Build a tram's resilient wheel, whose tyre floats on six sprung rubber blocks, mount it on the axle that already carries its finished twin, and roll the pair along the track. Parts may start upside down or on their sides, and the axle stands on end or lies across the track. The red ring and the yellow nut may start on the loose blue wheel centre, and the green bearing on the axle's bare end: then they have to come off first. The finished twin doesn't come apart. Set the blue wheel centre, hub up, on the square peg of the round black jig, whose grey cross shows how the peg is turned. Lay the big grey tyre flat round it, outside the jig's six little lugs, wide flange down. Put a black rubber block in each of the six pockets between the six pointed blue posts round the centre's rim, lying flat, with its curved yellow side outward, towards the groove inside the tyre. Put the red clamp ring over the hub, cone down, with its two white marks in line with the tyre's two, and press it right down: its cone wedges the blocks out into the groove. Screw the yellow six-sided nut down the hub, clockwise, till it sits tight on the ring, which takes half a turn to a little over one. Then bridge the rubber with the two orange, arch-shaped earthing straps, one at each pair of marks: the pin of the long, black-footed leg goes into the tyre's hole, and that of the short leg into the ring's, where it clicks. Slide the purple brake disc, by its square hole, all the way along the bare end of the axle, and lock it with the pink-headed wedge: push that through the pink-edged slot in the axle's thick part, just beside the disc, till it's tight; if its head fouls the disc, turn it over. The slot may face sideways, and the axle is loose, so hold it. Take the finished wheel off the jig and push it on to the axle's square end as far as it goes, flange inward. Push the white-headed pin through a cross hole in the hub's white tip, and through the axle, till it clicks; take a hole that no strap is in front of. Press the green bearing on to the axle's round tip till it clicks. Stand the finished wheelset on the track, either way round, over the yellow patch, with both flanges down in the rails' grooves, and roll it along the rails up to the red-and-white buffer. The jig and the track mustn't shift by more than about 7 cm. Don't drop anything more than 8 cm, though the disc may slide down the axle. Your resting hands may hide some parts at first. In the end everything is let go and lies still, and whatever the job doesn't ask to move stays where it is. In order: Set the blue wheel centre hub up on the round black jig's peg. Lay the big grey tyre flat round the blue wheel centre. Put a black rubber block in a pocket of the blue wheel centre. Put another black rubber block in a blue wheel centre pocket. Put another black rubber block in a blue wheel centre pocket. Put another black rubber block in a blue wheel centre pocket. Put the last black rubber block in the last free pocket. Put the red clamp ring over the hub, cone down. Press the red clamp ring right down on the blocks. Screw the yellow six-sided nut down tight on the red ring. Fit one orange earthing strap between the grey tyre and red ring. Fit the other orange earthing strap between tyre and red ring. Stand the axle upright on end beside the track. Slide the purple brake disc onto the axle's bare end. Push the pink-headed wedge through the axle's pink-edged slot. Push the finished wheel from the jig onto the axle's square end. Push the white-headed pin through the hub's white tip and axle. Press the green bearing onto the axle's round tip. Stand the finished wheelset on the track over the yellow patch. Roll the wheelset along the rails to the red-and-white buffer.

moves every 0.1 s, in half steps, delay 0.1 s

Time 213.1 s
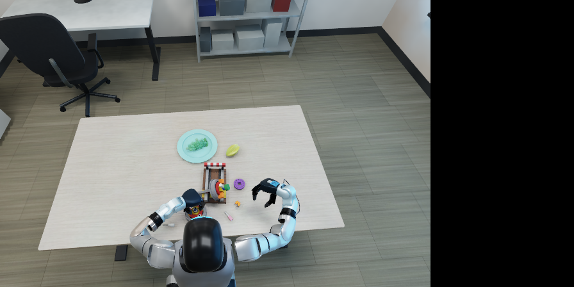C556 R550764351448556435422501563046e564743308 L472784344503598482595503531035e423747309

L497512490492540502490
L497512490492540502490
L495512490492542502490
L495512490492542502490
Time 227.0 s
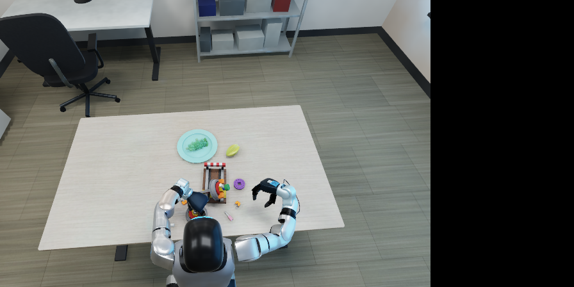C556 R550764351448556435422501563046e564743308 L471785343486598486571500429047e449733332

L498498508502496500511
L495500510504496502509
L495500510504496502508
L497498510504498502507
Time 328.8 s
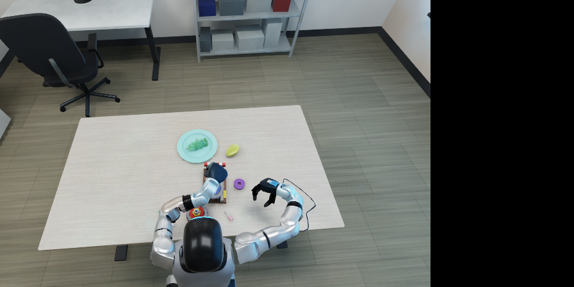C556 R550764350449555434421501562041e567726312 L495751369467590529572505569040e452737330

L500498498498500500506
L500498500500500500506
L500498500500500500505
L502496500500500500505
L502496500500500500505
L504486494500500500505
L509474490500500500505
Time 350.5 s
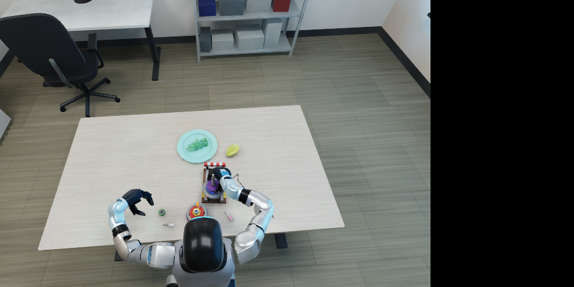C556 R495769373430564470465506594060e546733332 L419766341550579465555502584042e415745295

R500500500498530500490
R502502500498534500490
R504502500498534500490
R506502498498534500490
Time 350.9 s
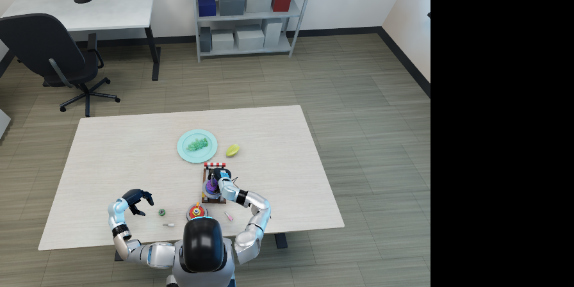C556 R495769374426565482481504598060e544736332 L419766341550579465555502584042e415745295

R506502500496534500490
R506502498496534500490
R506504498496534500490
R508504498496532500490
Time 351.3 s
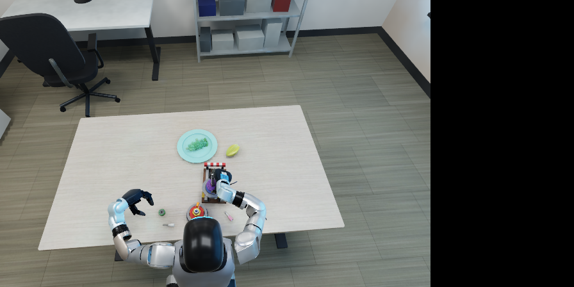C556 R495769374423564498501504600060e540740332 L419766341550579465555502584042e415745295

R506504498496522500490
R506504496496510498490
R506504496
R504504496
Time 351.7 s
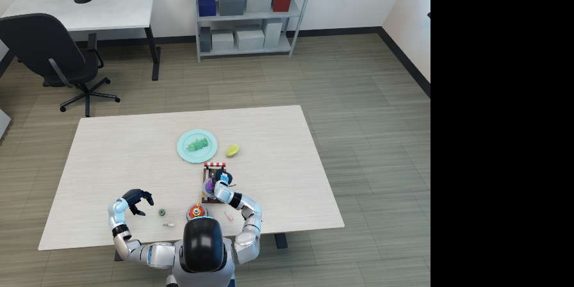C556 R496769374423564506512504599060e536743331 L419766341550579465555502584042e415745295

R502504494
R504504494
R504504496
R502504496
R502504494
R502504494
R502504494
R502504494
R502504494
R502504496
R502504496
R502504496
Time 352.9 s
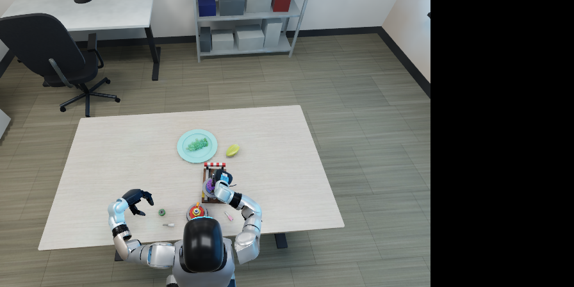C556 R496769374424564506512505599060e536743331 L419766341550579465555502584042e415745295

R500502498
R500500500500500500490
R500500500500500500522
R500500498500500500522
R500500498500500500515
R498500498500498500511
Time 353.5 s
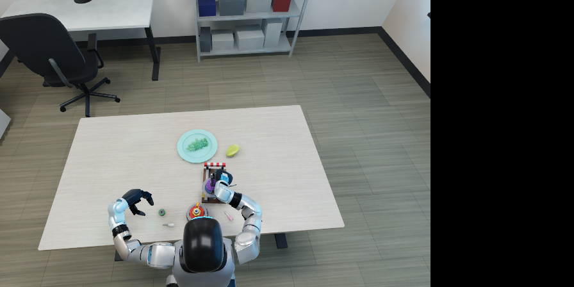C556 R496769374424565507513505599067e536743331 L419766341550579465555502584042e415745295

R496498498500498500508
R496498500500498500507
R496498498500498500506
R496498500500498502505
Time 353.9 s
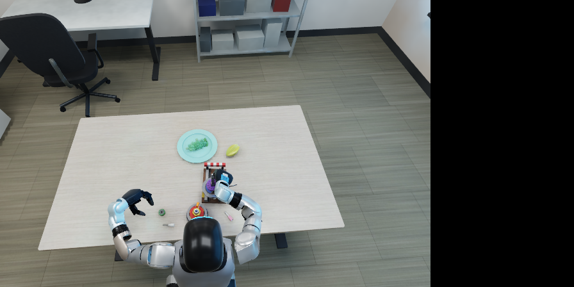C556 R496769374424565507513505599072e536743331 L419766341550579465555502584042e415745295

R496498498500498502505
R496498498
hold
R506492498
R514484497
R520478495
R520474495
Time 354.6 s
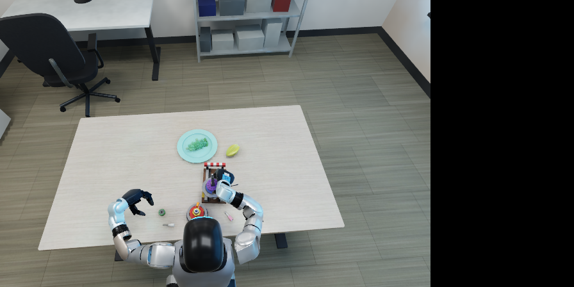C556 R498768374424565507513505599073e538742331 L419766341550579465555502584042e415745295

R520474497
R518474497
R524470495
R530464496e538460498
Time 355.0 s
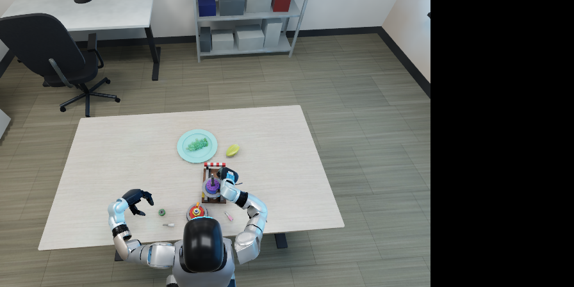C556 R503764374424565507513505599073e543739331 L419766341550579465555502584042e415745295

R548472492500500502460e551460489
R559484489498504504460
R561506477496506504471
R561512473496508506486
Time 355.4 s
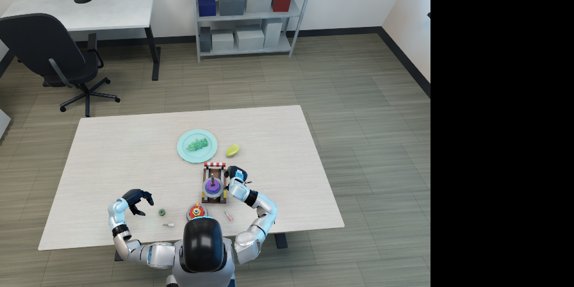C556 R514760373425565510517505598046e551734328 L419766341550579465555502584042e415745295

R562516471498510506495
R537506482500506506500
R529510475502506506500
R536520466502508506500e536492454
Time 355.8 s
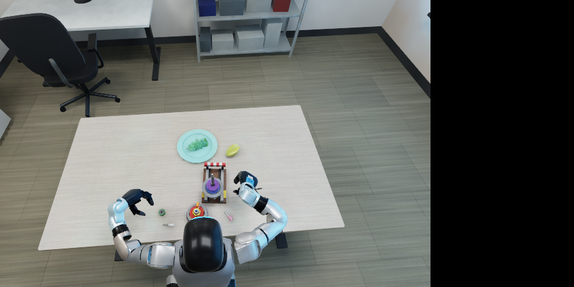C556 R524764368424564512523508597037e560734320 L419766341550579465555502584042e415745295

R550530455500512504500e543488440
R530518467502508506500
R518524465502508508500
R520530459502510506500
